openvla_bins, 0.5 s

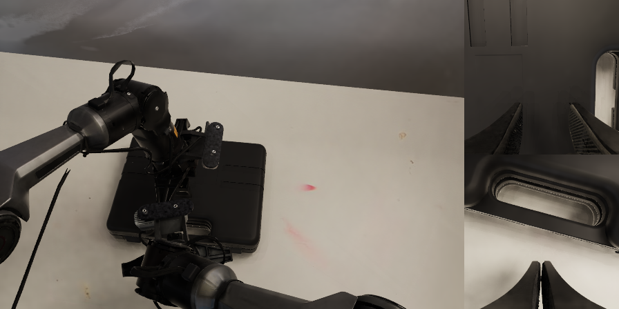R -84 173 711, -3 18 98, 99 -13 5, 0. L -78 50 745, 21 53 82, -13 85 -51, 33. Camera 736, 0 -57 -82

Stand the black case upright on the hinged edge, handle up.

181 129 117 131 120 116 0 118 178 112 109 144 113 83
